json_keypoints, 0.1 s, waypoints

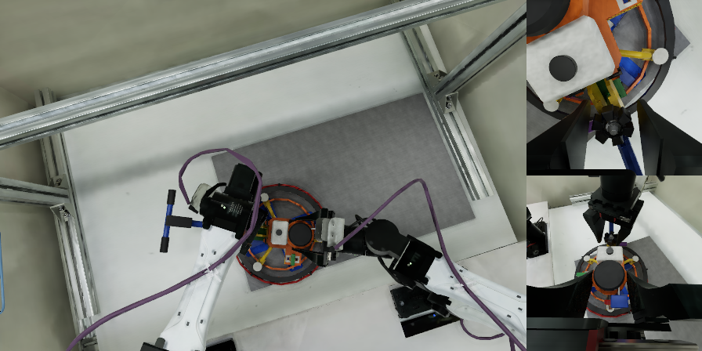R 232 -13 151, 38 89 -27, 92 -38 3, 62. L 267 87 122, -1 2 -100, -70 72 2, 51. Camera 233 70 956, 18 -5 -98, -28 -96 0
{"right": {"points": [186.5, -119.4, 183.4, 193.8, 2.6, 149.8, 269.4, -28.7, 152.2]}, "left": {"points": [269.0, 85.4, 241.7, 242.9, 112.8, 122.5, 292.0, 62.1, 121.0]}}

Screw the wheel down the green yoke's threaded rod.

{"right": {"points": [186.6, -119.5, 183.3, 212.0, -5.0, 150.4, 250.3, -20.7, 151.3]}, "left": {"points": [270.2, 89.7, 248.0, 243.3, 110.7, 127.8, 297.7, 67.1, 128.2]}}
